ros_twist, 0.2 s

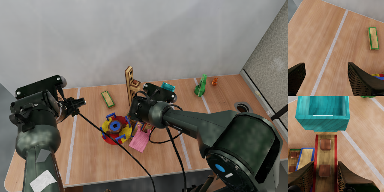R 300 -52 95, 44 -30 -85, -55 -84 1, 31. L 264 268 201, 49 21 -85, 40 -92 0, 63. Camera -31 33 657, 59 -6 -80, -10 -100 0

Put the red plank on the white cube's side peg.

right_twist: {linear: {x: 0.000, y: 0.001, z: -0.004}, angular: {x: 0.00, y: 0.00, z: 0.00}}
right_gripper: {position: 0.000}
left_twist: {linear: {x: 0.000, y: 0.000, z: 0.000}, angular: {x: 0.00, y: 0.00, z: 0.00}}
left_gripper: {position: 0.061}
